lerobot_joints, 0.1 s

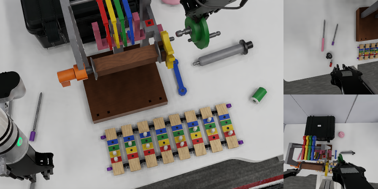R joints 65 94 -107 -71 58 99 42, 413 -119 264, 14 7 -99, 10 -99 -6, 8. L joints -46 -88 140 67 104 74 151, 264 232 77, -20 -4 -98, -9 -99 6, 22. Camera 110 69 822, 32 -9 -94, -27 -96 0
{"right_j1.pos": 65.0, "right_j2.pos": 94.1, "right_j3.pos": -106.8, "right_j4.pos": -71.4, "right_j5.pos": 58.3, "right_j6.pos": 98.5, "right_j7.pos": 42.2, "right_grip.pos": 13, "left_j1.pos": -46.4, "left_j2.pos": -87.7, "left_j3.pos": 139.9, "left_j4.pos": 67.0, "left_j5.pos": 104.3, "left_j6.pos": 74.1, "left_j7.pos": 150.5, "left_grip.pos": 36}

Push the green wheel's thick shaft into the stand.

{"right_j1.pos": 66.9, "right_j2.pos": 94.6, "right_j3.pos": -107.2, "right_j4.pos": -69.8, "right_j5.pos": 57.3, "right_j6.pos": 98.9, "right_j7.pos": 43.8, "right_grip.pos": 0, "left_j1.pos": -46.2, "left_j2.pos": -87.6, "left_j3.pos": 140.7, "left_j4.pos": 67.3, "left_j5.pos": 105.2, "left_j6.pos": 73.7, "left_j7.pos": 152.1, "left_grip.pos": 36}
